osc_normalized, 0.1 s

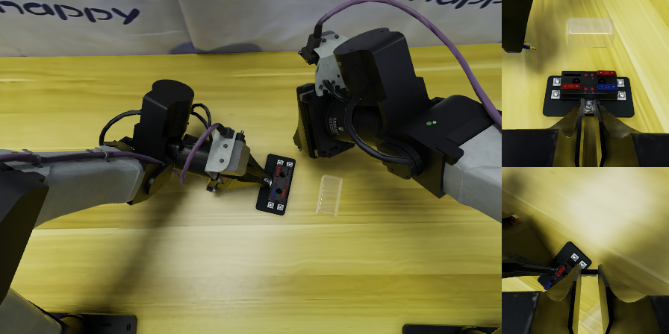R 319 -50 75, 39 49 -78, 46 -84 -29, 18. L 257 11 23, -19 -95 -22, -98 20 1, 10. Camera 138 16 605, 23 3 -97, 3 -100 -2

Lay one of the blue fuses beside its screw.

[0.019, 0.002, -0.011, -0.047, 0.070, -0.074, 1.00, -0.002, 0.000, 0.000, 0.000, 0.000, 0.000, 1.00]
